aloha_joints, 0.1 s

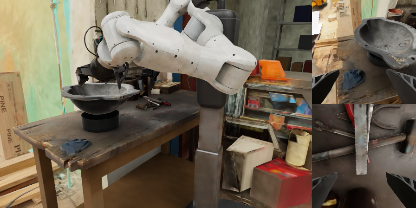R joints -140 83 105 -100 14 -20 22, 427 -150 94, 9 -3 -100, 20 98 -1, 80. L joints 145 -44 -169 -100 -32 28 -79, 258 505 263, 71 -40 -57, -49 -87 0, 80. Camera -250 1081 416, 42 -86 -29, -90 -44 0
[2.530, -0.765, -2.956, -1.740, -0.558, 0.493, -1.380, 1.00, -2.441, 1.441, 1.831, -1.753, 0.242, -0.351, 0.391, 1.00]

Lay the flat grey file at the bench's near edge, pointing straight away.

[2.530, -0.765, -2.956, -1.740, -0.558, 0.493, -1.380, 1.00, -2.442, 1.441, 1.831, -1.752, 0.242, -0.351, 0.390, 0.94]
